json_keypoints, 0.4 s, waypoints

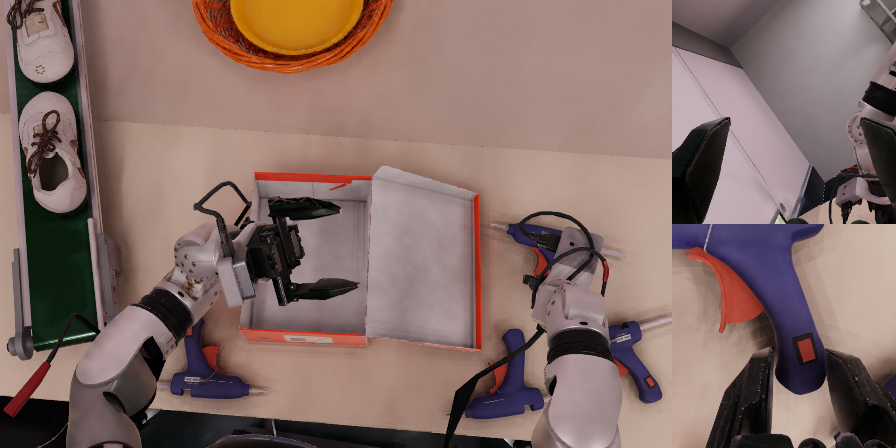R 346 -292 17, 31 -22 -93, -23 -96 15, 28. L 291 -6 289, 2 -87 49, -74 -34 -58, 72. Camera 78 -32 1002, 32 5 -95, 14 -99 0
{"right": {"points": [309.5, -265.4, 128.6, 351.9, -268.6, 13.9, 340.9, -314.4, 21.0]}, "left": {"points": [289.1, 98.9, 230.2, 256.8, -21.1, 262.7, 325.2, 10.0, 315.7]}}

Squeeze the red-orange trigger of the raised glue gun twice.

{"right": {"points": [308.2, -270.2, 124.2, 347.8, -288.4, 12.0, 343.3, -307.6, 15.3]}, "left": {"points": [289.2, 99.0, 230.1, 256.7, -21.1, 262.6, 325.2, 10.0, 315.7]}}
